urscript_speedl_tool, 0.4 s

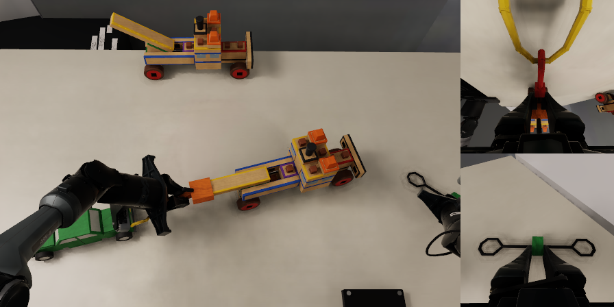R 505 840 278, 40 73 55, 80 2 -61, 20. L -96 784 272, 61 78 17, -26 0 96, 22. Camera 865, 1 90 43, 100 -1 0

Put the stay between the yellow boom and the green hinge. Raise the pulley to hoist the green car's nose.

speedl(in_tool([-0.001, 0.002, 0.000, -0.01, -0.01, 0.00]), a=5) # right
rq_move(238) # right
speedl(in_tool([0.000, 0.000, 0.000, 0.00, 0.00, 0.00]), a=5) # left
rq_move(233) # left
